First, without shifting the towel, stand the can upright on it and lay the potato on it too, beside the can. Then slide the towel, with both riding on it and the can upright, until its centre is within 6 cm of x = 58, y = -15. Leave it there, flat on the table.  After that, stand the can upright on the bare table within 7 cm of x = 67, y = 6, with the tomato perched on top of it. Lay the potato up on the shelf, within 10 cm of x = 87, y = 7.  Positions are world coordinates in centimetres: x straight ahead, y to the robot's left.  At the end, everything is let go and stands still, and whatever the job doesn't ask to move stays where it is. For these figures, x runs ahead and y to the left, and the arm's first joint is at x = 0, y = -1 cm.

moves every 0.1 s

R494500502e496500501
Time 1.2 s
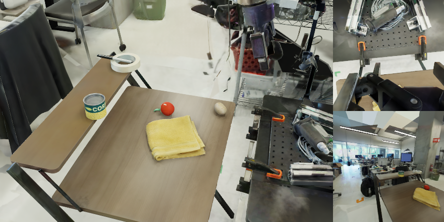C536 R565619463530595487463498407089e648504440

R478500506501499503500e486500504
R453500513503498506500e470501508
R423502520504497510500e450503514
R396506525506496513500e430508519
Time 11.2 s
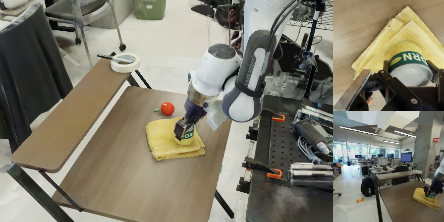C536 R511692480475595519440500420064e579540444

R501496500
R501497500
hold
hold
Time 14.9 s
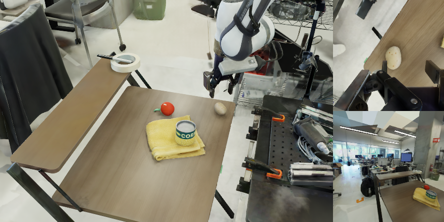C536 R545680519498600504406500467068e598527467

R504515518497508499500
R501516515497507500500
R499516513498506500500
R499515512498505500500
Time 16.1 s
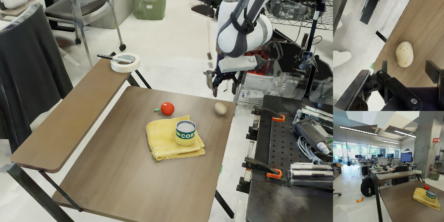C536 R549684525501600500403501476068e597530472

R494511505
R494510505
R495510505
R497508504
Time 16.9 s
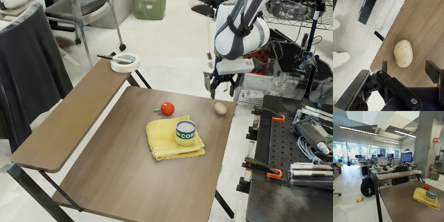C536 R547687526500600499403500477068e596532474

R500498500
R501498499
R502498499
R502498499
R502498498
R502498498
R502498498
R499505499500498499500
R496512500500495499500
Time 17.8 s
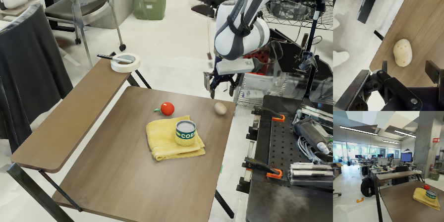C536 R547687526500600500403500476068e595533474

R496522499500492499500
R495531499500490500500
R497535500500492500500
R498536502500495500500
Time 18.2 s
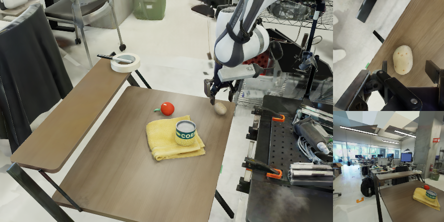C536 R547693524500600500405500469068e594536476

R499530503
R498524503
R496516504
R495510504
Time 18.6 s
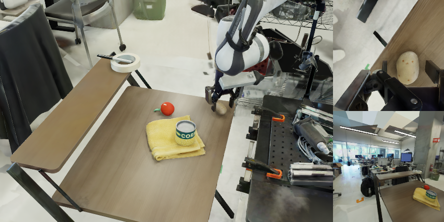C536 R548699524500600500405500467068e592540478

R494507504
R495505504
R495505504500500500460
R496505504500500500460
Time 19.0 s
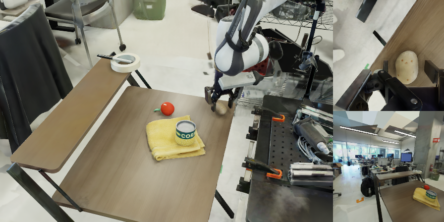C536 R548699524500600500405500467060e591540478

R496505504500500500460
R498505502500500500460
R499504501500500499460
R500502500500499499464
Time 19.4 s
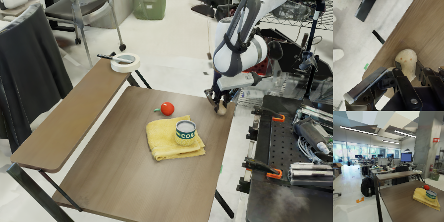C536 R547701525500600500405500467028e591542479

R499491499500499499473
R499481498500499500473
R492471493500495499473
R486462487500492499490
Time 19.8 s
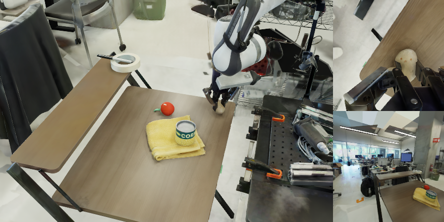C536 R544699525499600501406499466028e591541478

R479459479499486498490
R476459474499483498490
R475464472499481498490
R475468472499480498490
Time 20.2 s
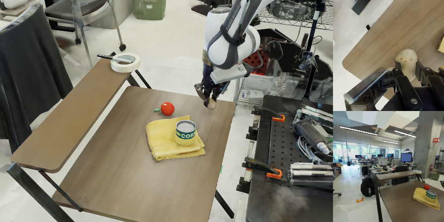C536 R535690519498600501413498451028e592536473

R474472472499479497490
R474474473499479497490
R473474474499479497490
R473474474500479497490
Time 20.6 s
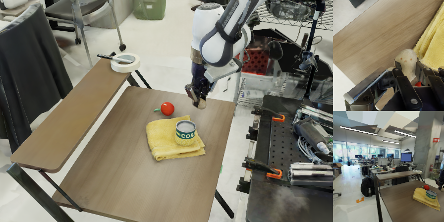C536 R525685512498600500425498434028e591534469

R473474474500479497490
R473474474500479497490
R472475474500479497490
R472475475500479497490
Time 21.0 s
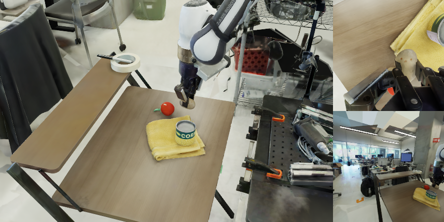C536 R514680505498600500441499419028e590534467

R472480475500479497490
R471485475500479497490
R473498476500480497490
R473511478500481497490
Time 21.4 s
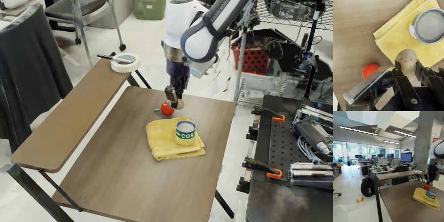C536 R504676497497600499458498409028e589535465

R479524483501486497490
R484531488501491497490
R488530492501495497490
R490526496501497498490
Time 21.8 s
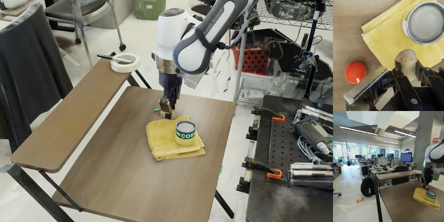C536 R499684493499600499466498406028e584541465

R492520498
R493515499
R494512498
R494509498
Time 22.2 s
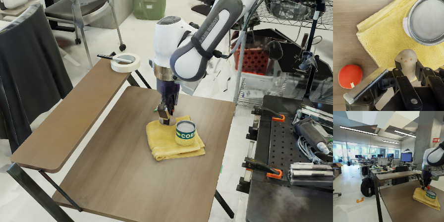C536 R498689493500600498467498406028e581546466

R495509498
R495509498
R495509498
R496507498
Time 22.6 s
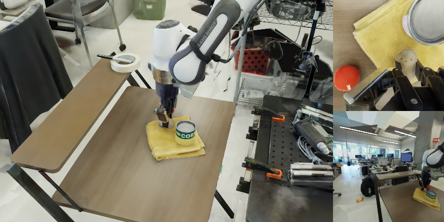C536 R497692492500600498467498406028e580548466

R496504498
R497501499
R498499499
R498499499
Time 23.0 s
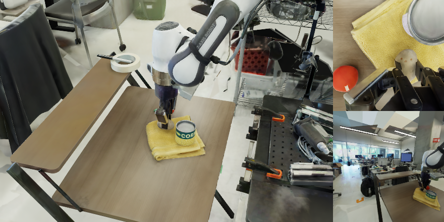C536 R497692492500600498467498405028e579549466

hold
hold
hold
hold
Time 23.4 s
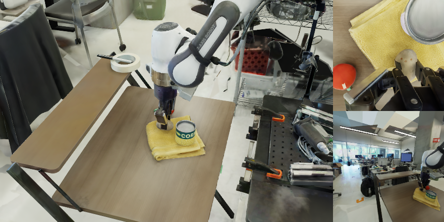C536 R496692491500600499469499405028e579549465

R502500502
R502500502
hold
hold
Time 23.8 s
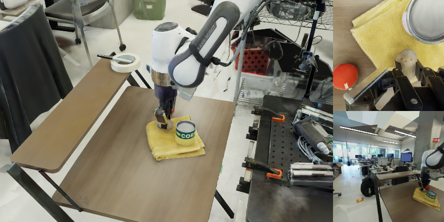C536 R496692492500600500468500405027e579549465

hold
hold
hold
R501499499500500500529
R501499499500500500529
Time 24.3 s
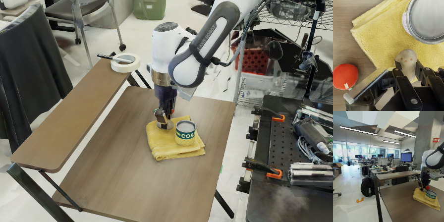C536 R496692492500600500468500405028e579549465

R501499499500500500529
R501499499500500500521
R503492499500500500512
R505485499
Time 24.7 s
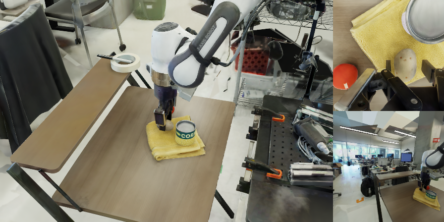C536 R496692492500600500468500405057e579548465

R506475504
R506467509
R507466521
R510468530
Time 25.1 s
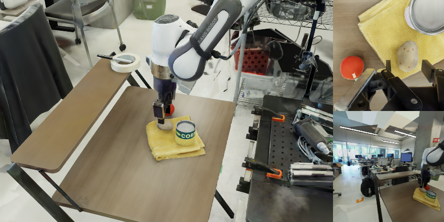C536 R495686496498600502467501406057e581545465

R512477539498499497520
R512484544498498497520
R509490543497498497518
R505494538497498498509
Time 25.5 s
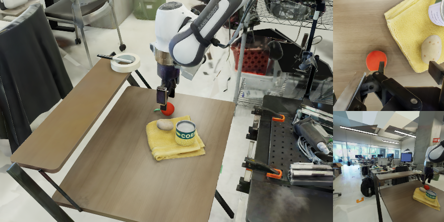C536 R498682509498600502466502406077e584544469

R501497531497497498500
R499501524497497498500
R497504518497497498500
R496505515497497498500
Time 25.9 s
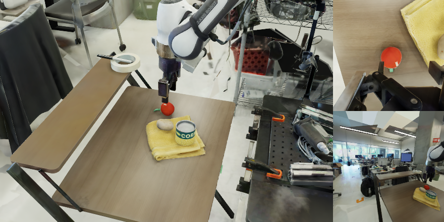C536 R499681517498600503466502406077e584545472

R496505513497498498500
R497504512497498498500
R498503509497498498500
R498505508497497498500
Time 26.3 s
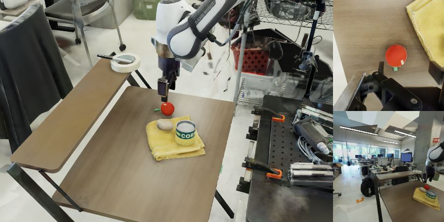C536 R499682519499600503466502406077e584547474

R498507507497497498500
R498508507497498498500
R498507505497498498500
R498504504497498498500
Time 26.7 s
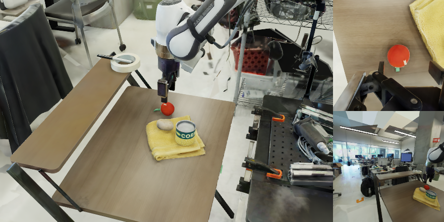C536 R498684521499600503466502406077e583549474

R498502503497498499500
R499501502497498499500
R499500502497498499500
R499500502497498498500
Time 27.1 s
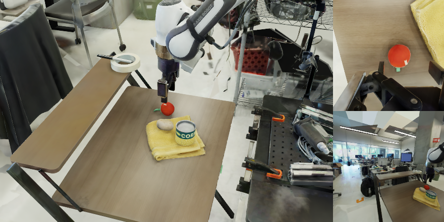C536 R498684521499600502467502406077e583549475

R499500501497498499500
R498501500497499500500
R498501498
R498501497
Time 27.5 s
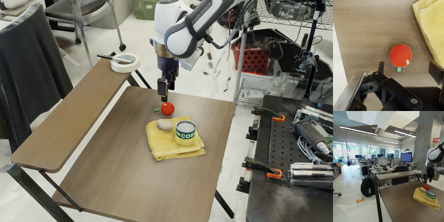C536 R498684522500600500468500405077e583550476

R499501497
R499500498
hold
hold
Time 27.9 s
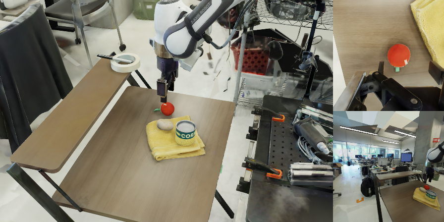C536 R498684521500600499468499405077e583551476

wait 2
R499507503
R497514506
R497526507
R497535507
R498537505
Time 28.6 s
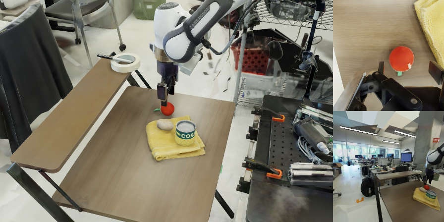C536 R498690522501600499468499405077e582555477

R498536504
R497528503
R497521503502499502500
R496512504502499502500
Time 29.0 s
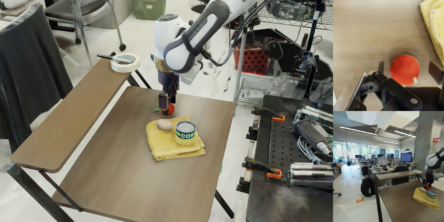C536 R500699522502600498468499405077e580560478

R495505504502500502500
R495502505503500503500
R495501504502500503500
R496501504502500502460
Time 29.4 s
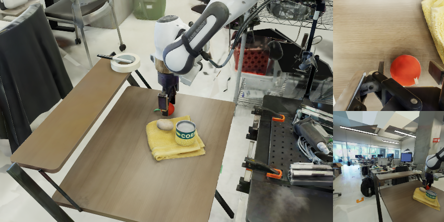C536 R499699522502600498468499405076e580561479

R497501503502500502460
R497501503502500502460
R499502502502500501460
R501502501501500500460
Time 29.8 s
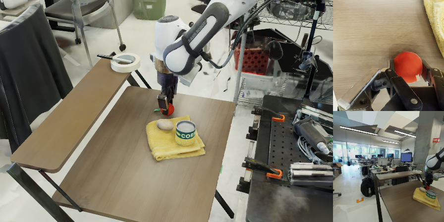C536 R498700523500600499468499405044e580562479

R502501501501500500460
R501491498501500500460
R499481495501500500460
R498468490501500499460
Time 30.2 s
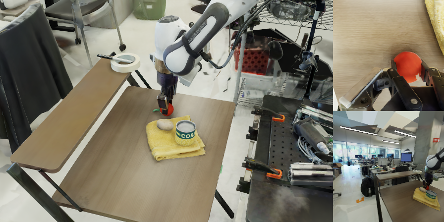C536 R497699523499600500468499405041e580561478

R498456486
R499449480500498498490
R502447475499497497490
R503451468499492496490
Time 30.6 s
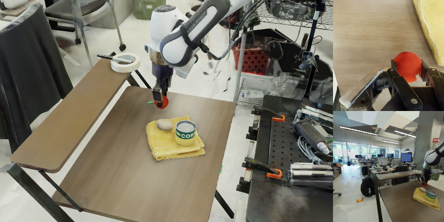C536 R492688520497600501471500404041e580555475

R502457462499488496490
R500468456499484496490
R499477453499482496490
R498487452499481496490
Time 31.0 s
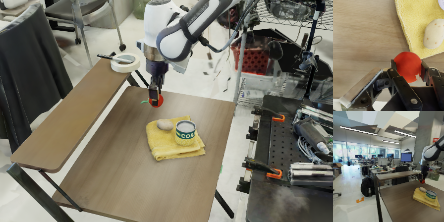C536 R487680508496600500485500401041e581549471

R497493453500481496490
R497497455500481496490
R495498456500480496490
R493499457501480496490
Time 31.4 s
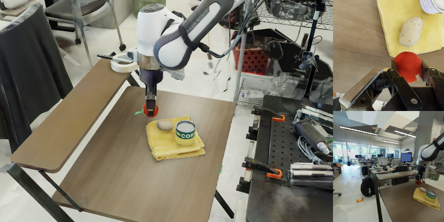C536 R483681494497600499503500400041e579549467

R492500458501480496490
R490503459501480496490
R488504459500481497490
R486505461500481497490
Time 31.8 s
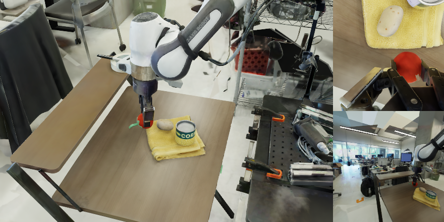C536 R480682481498600499522500402041e577550463

R484505462501481497490
R482505463501480497490
R481505462501480497490
R481508462501480497490
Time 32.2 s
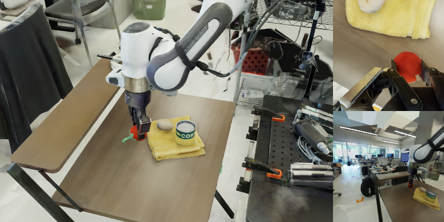C536 R475684468498600499540500409041e575554459

R481510464501481497490
R483516469501483497490
R485519475501486498490
R488519482501489498490
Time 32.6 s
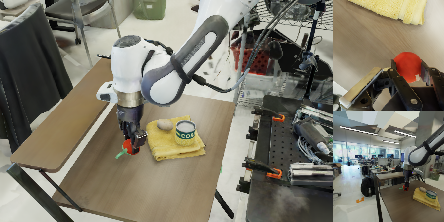C536 R471689457498600499554500416041e572559456

R491518489501493498490
R492515494501496498490
R494513497501498498490
R494510499
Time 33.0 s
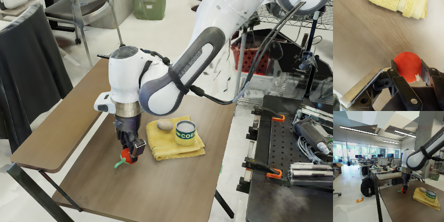C536 R469694455499600498557499418041e570564455

R495508499
R496507499
R497507499
R497507500
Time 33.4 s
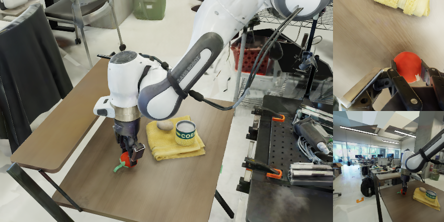C536 R469697454499600498557499418041e569567455

R497505500
R497502501
R497500502
R498498502
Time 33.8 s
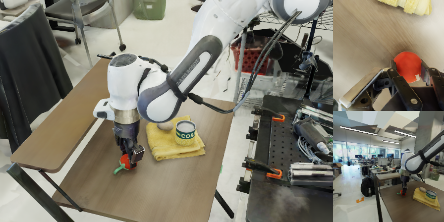C536 R468699454499600498558499418041e569569455

R498497502
R499498501
hold
hold
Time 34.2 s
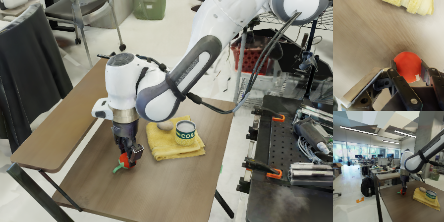C536 R468698454500600500559500419041e568569454

hold
hold
hold
hold
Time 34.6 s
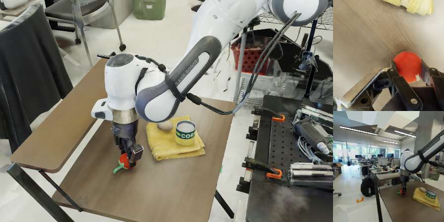C536 R468698454500600500559499419041e568570454

hold
hold
R501499500500500500538
R501499500500500500538
R501499500500500500538
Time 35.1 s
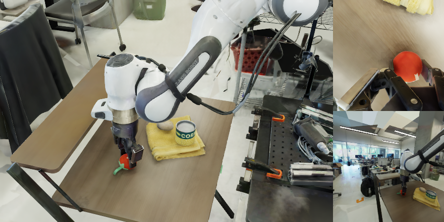C536 R468698454500600500559499419049e568570454

R501499500500500500530
R504492500500500500521
R507485501500500500513
R509479502
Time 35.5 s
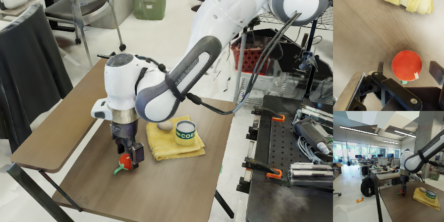C536 R467698454500600500558500419079e569569454

R513473503
R524471506502494498500
R534470508503488496500
R544477511504482495510
